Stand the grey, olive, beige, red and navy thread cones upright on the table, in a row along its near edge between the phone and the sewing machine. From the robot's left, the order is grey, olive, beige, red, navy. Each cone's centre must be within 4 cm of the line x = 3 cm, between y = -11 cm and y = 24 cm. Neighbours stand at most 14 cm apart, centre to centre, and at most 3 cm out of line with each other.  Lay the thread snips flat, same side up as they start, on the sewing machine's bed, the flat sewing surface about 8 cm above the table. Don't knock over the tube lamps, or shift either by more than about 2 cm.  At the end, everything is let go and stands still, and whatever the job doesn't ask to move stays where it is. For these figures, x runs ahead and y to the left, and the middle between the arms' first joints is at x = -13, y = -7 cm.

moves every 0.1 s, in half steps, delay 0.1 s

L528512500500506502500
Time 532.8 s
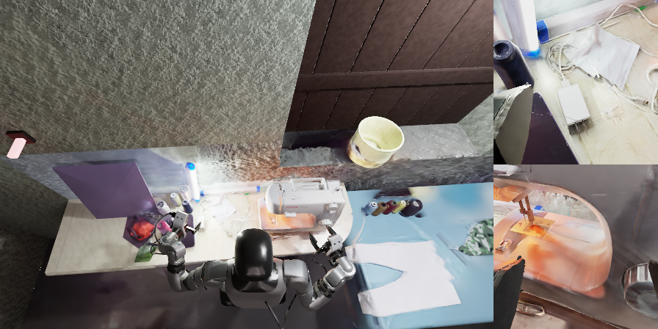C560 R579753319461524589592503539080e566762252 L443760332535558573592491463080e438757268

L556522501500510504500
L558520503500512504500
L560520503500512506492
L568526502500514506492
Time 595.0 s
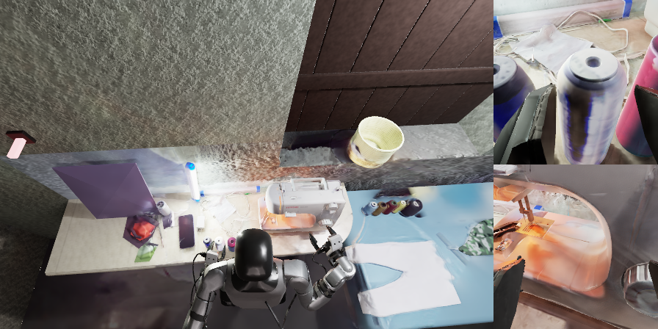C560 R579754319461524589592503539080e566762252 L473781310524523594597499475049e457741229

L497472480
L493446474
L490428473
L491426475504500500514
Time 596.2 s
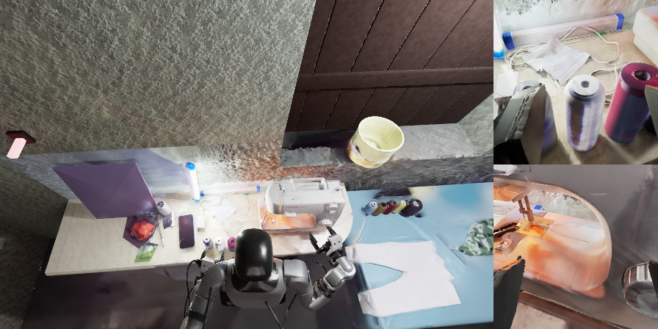C560 R579754319461524589592503539080e566762252 L471766301524524594597500475063e457723226

hold
L475502515500492500500
L452502531500482500500
L434504544500474498500
L429506546498472498500
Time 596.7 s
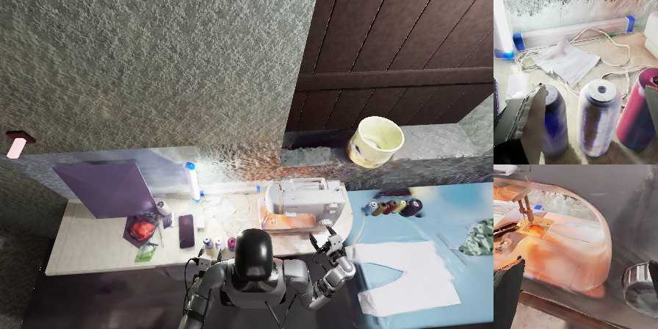C560 R579754319461524589592503539080e566762252 L465766305517523596599500483063e455725227

L434506542498476500500
L432506542498476500500
L428504544500474500500
L430504544500474500500
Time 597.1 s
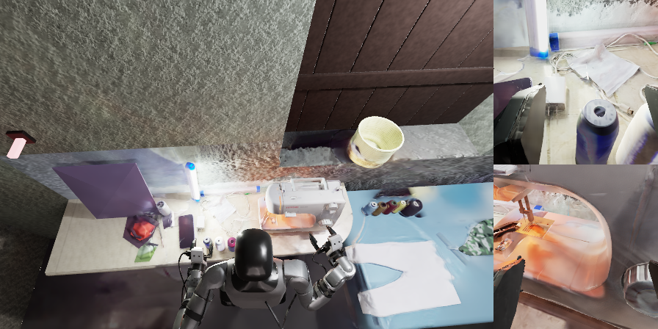C560 R579754319461524589592503539080e566762252 L453767313503523597600499498063e450730230

L428506542498474500500
L424508542496472502500
L426506540498474502500
L426506542498474502500
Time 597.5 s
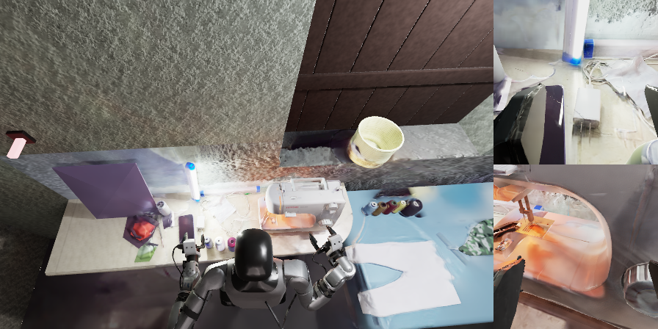C560 R579754319461524589592503539080e566762252 L442768321488523597599498512063e445735235

L422506543498472502500e466524540
L428504540498474502500
L426502538498474502500
L422500543500472504500
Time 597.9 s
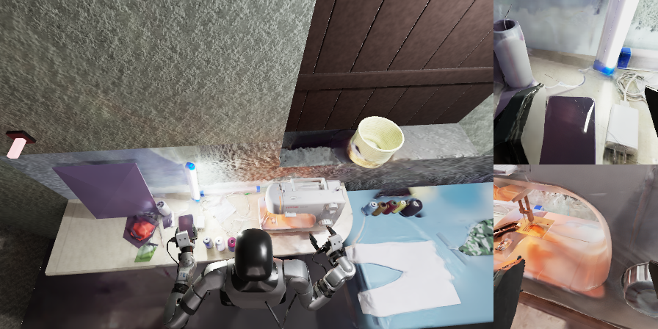C560 R579754319461524589592503539080e566762252 L431769328475525594596497527063e440740241

L432500536500476504500
L430500536500476504500
L426500538500474504500
L440496532500480504500
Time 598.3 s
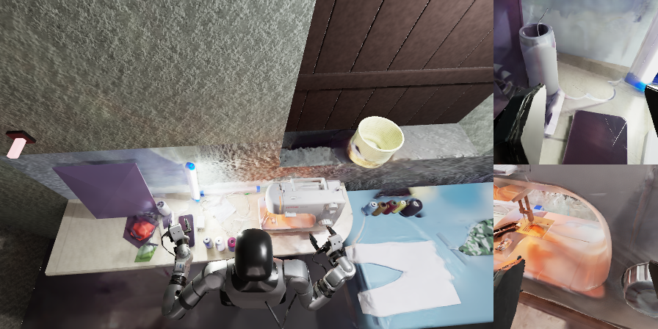C560 R579754319461524589592503539080e566762252 L421770335462525589592498540063e437744248

L443498527500480502500
L445496527500482502500
L448492531502482504500
L459492520500486504500
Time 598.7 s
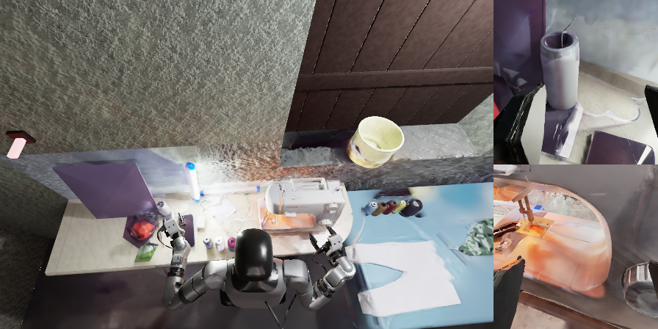C560 R579754319461524589592503539080e566762252 L413772340454526585587498549063e435747254

L465490518502488504500
L467488518502490504500
L467484518502490504500
L471484516502492504500
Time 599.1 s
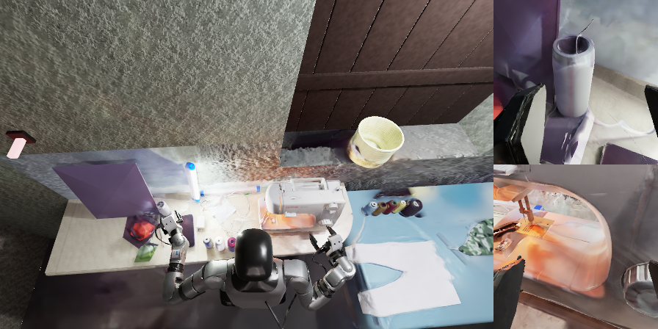C560 R579754319461524589592503539080e566762252 L409773342449527582585498553063e435749258

L473482514504492504500
L475482513504492504500
L475482515504492506500
L475482515504494506500
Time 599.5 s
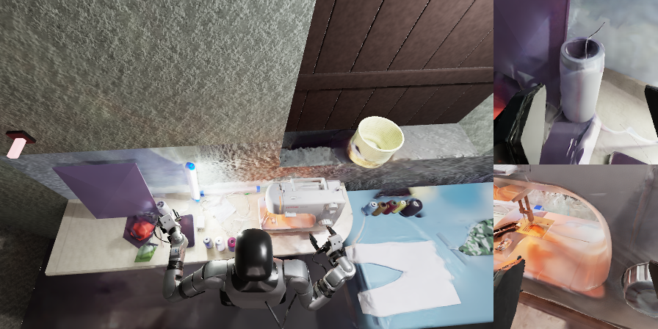C560 R579754319461524589592503539080e566762252 L407773343447528580583498556063e435749260

L479480513504494504500
L482478509504496504500
L486476509504498504500
L486476509506498506500
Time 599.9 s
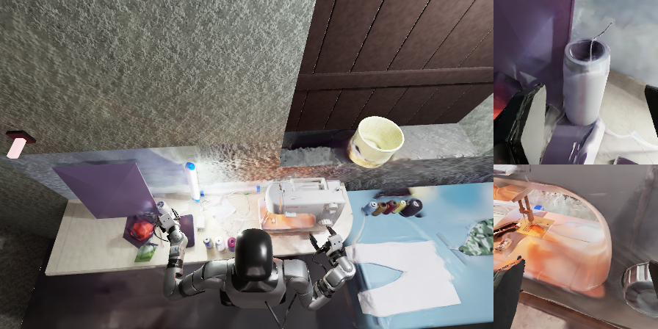C560 R579754319461524589592503539080e566762252 L406774344446528579582499557063e434750261

L486476509506498506500
L486476509506498506500
L490480507504498504500
L494484504
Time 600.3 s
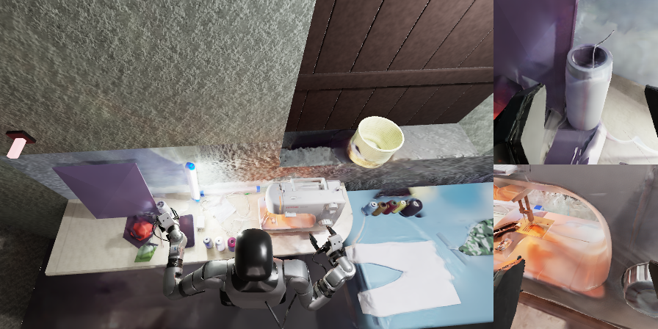C560 R579754319461524589592503539080e566762252 L404772344445526579582499558063e434750262

L496492502
L500496502
hold
hold
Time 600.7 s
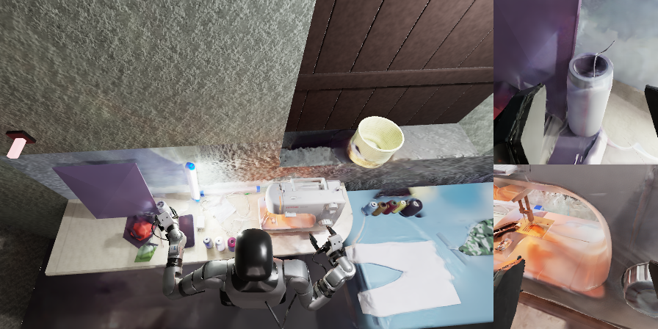C560 R579754319461524589592503539080e566762252 L404771345444526579581499558063e434750264

hold
L491516517
L480534531
L472552538
L470566532
L474560528
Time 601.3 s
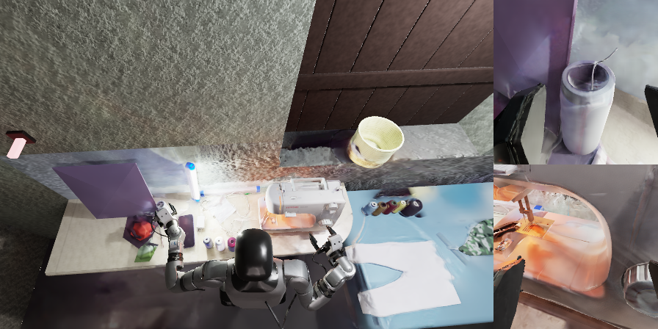C560 R579754319461524589592503539080e566762252 L400776352444524579581497558063e436753270

L477554523
L487540515
L492528508
L500516502498502500460
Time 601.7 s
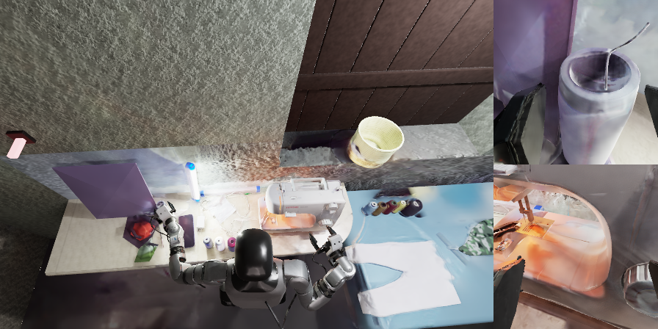C560 R579754319461524589592503539080e566762252 L396782355443525579581499559063e438756276

L504510502500502500460
L506506504500502500460
L506506502498502500460
L508506502498502500460
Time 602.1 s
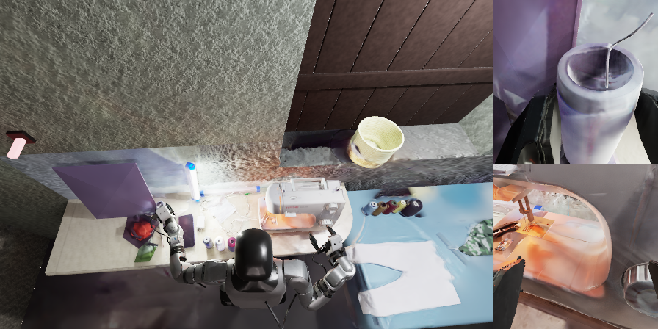C560 R579754319461524589592503539080e566762252 L396783355443525579581499559044e438757277

L508506504498502500460
L514484501
L518460499
L526434498
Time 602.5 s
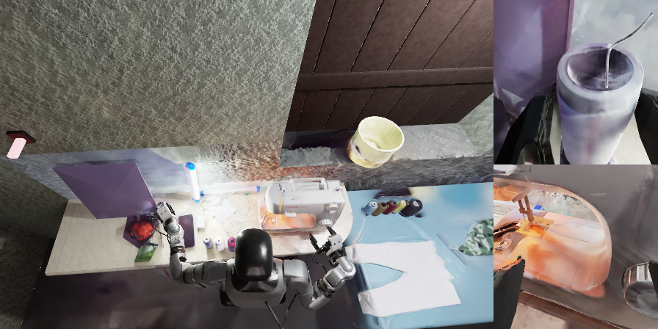C560 R579754319461524589592503539080e566762252 L398782355444527578582501558044e437755276

L528414502506500498490
L522438505506500498490
L510466505
L498484502
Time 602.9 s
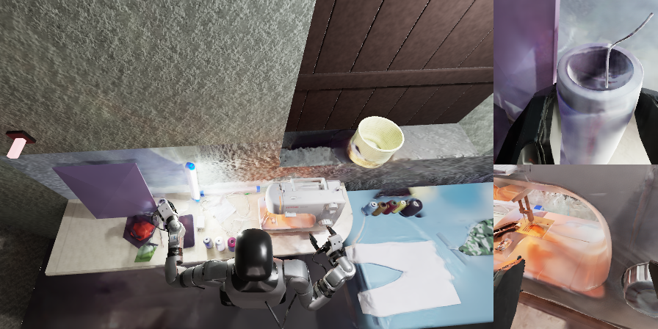C560 R579754319461524589592503539080e566762252 L402773355445527579582500557044e434752272

L496486500
L496484502
L496486502
L496490500
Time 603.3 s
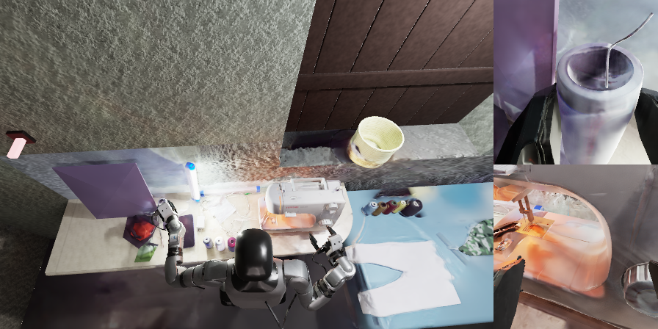C560 R579754319461524589592503539080e566762252 L402772355444526579582500558044e434752272

L498492500
L498494500
L498498500
hold
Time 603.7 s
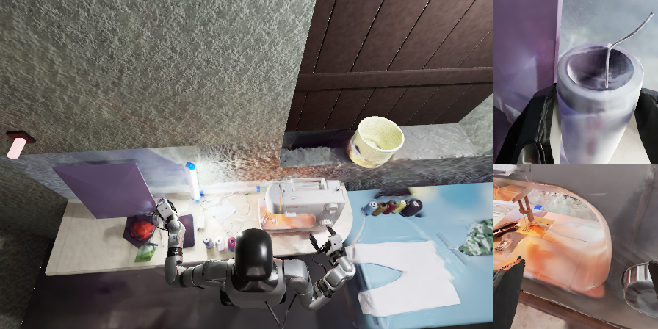C560 R579754319461524589592503539080e566762252 L401771355444526579582499558044e434751272

hold
L518502497500512500490
L538502494500522500490
L559498489502536500490
L567492484504542500490
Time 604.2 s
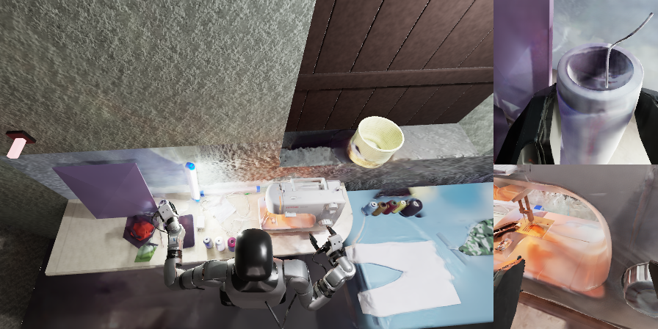C560 R579754319461524589592503539080e566762252 L406772353453527584587500549044e434750268

L567490476504546500490
L565488472506546498490
L558488467506544498490
L552490461506542500490
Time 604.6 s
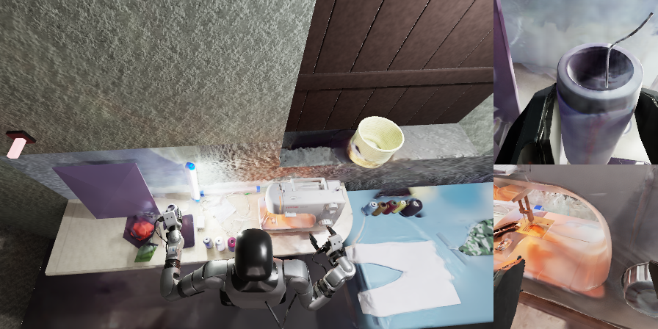C560 R579754319461524589592503539080e566762252 L417773347478527594597498524044e433745259

L546490457504540500490
L541492456504538500490
L540494456504536500490
L539498454504536500490
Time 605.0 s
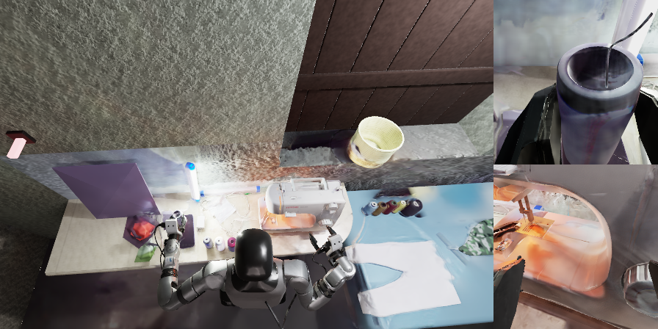C560 R579754319461524589592503539080e566762252 L425772339501526597600498499044e434741252

L537500450502536500490
L533504446502534500490
L531504446500534500490
L531506444500534500490
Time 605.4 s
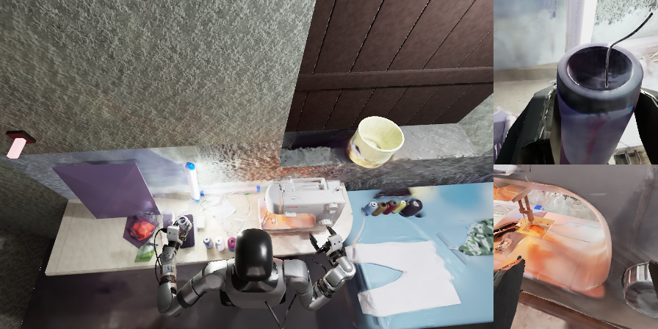C560 R579754319461524589592503539080e566762252 L432771331524523594597498476044e436740248

L533508442500534500490
L532508438500534500490
L534510436498536500490
L534510436498538500490
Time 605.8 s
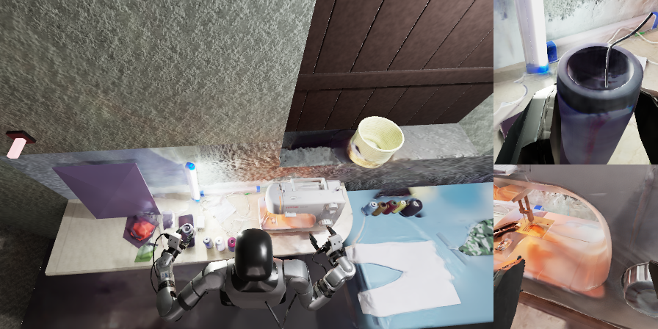C560 R579754319461524589592503539080e566762252 L440771321546523586588500453044e437739245

L536512434498538498490
L538514430496538498490
L533526440494530498490
L523538451494524498490
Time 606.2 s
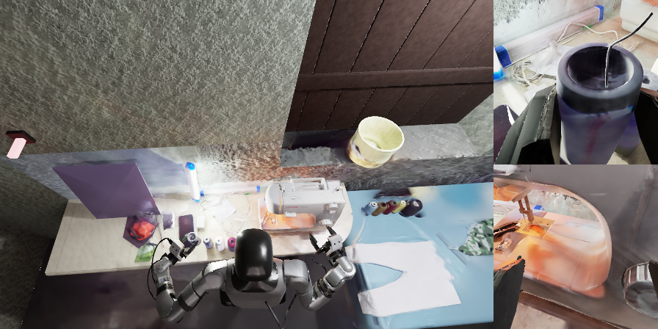C560 R579754319461524589592503539080e566762252 L447772311565522572574501433044e438740244

L512546467496510496490e514536499
L503550478494502496490
L499544484492498496490
L499538486492498498490
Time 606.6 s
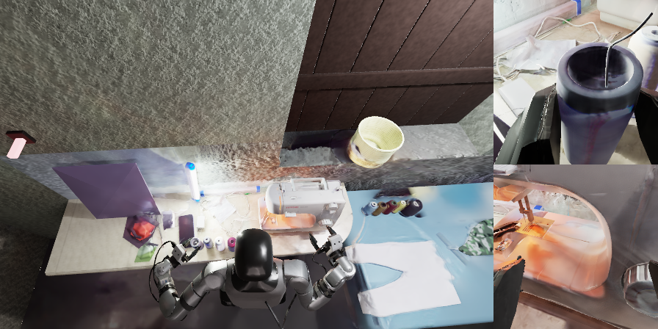C560 R579754319461524589592503539080e566762252 L448777309570522568570502428044e439744245

L501534486494498496490
L501534488494498496490
L499526488494496496490
L501518488494496496490
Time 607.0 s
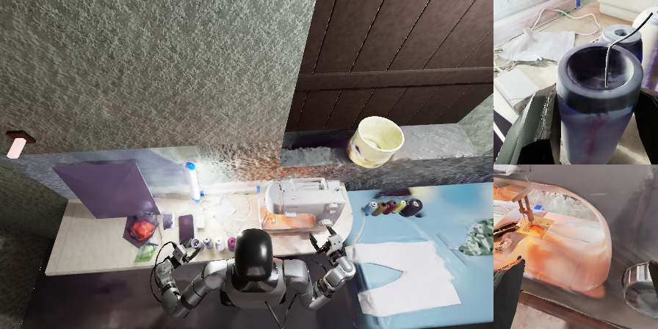C560 R579754319461524589592503539080e566762252 L448781309570522568570502428044e440748247

L501512488494498496514
L501512488494498496509
L501510490494498496507
L501510490496496496500
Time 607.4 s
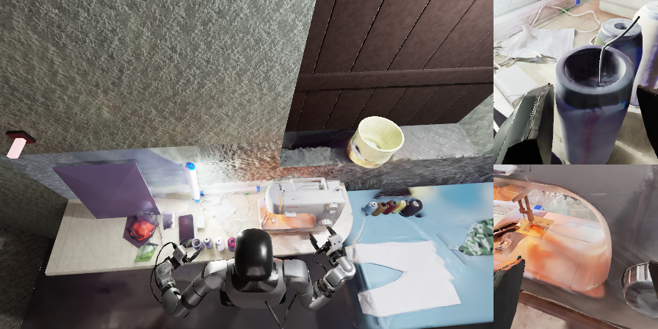C560 R579754319461524589592503539080e566762252 L448782309570523568570501428052e440748247

L502508492496498496500
L500506494
L493482490
L487458487
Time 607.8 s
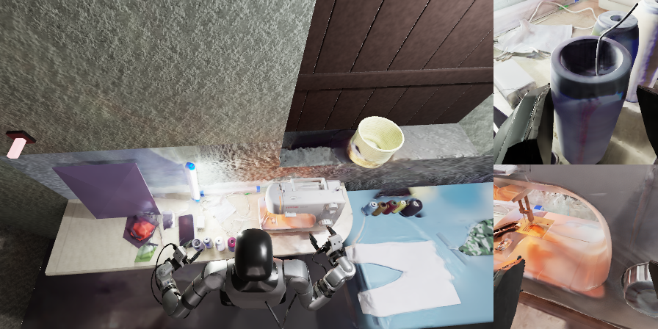C560 R579754319461524589592503539080e566762252 L448783307569523568570498429052e440746245

L481426483
L475404483
L473402486
L475406489508500500500
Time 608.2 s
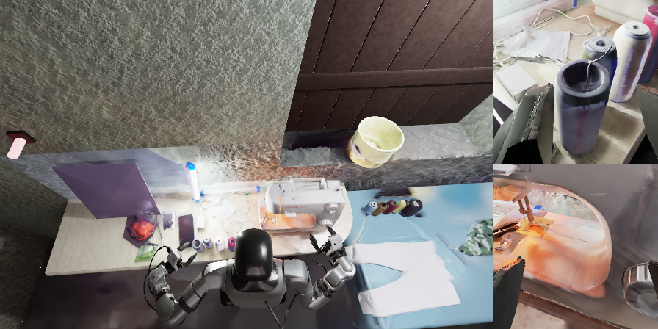C560 R579754319461524589592503539080e566762252 L444770302569525567570497429052e439737242

L484438499508498500500
L492466502506500500500
L496486504
L498494502
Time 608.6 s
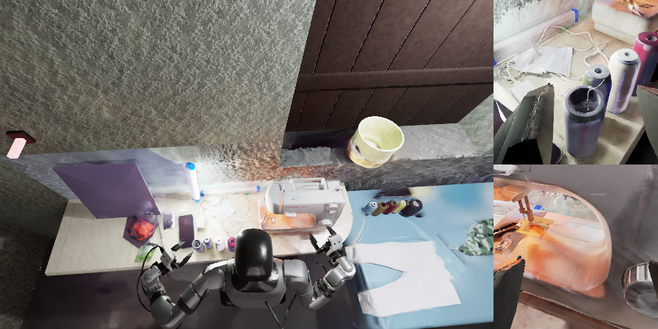C560 R579754319461524589592503539080e566762252 L442763301570523568570498429052e439731240

L498496502
L498496502
L498496502
hold
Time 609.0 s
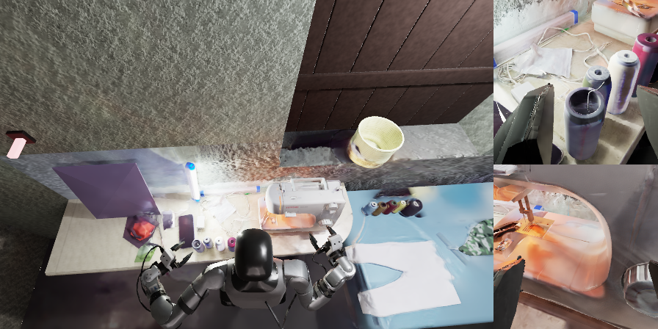C560 R579754319461524589592503539080e566762252 L442762301570523568570499429052e439731240

hold
hold
hold
hold
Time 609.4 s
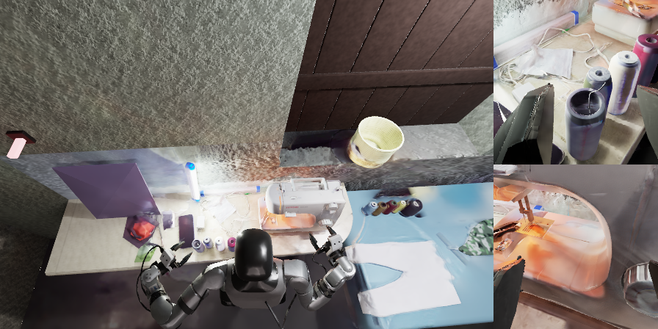C560 R579754319461524589592503539080e566762252 L442762301570523568570499429052e439731240

hold
hold
hold
hold
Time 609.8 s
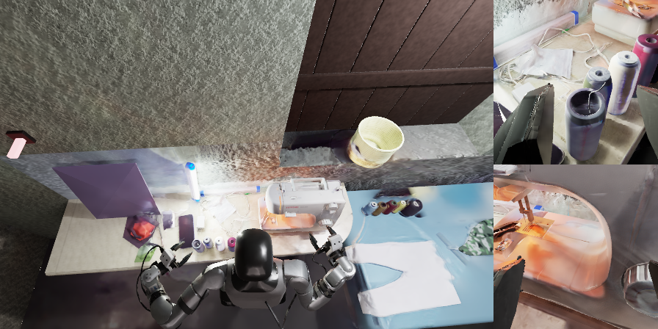C560 R579754319461524589592503539080e566762252 L442762301570523568570499429052e439731240

hold
hold
hold
hold
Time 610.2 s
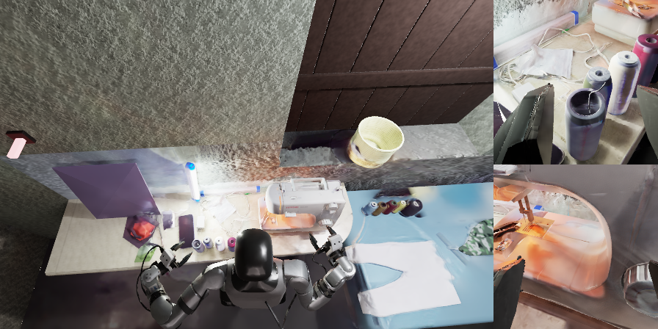C560 R579754319461524589592503539080e566762252 L442762301570523568570499429052e439731240

done
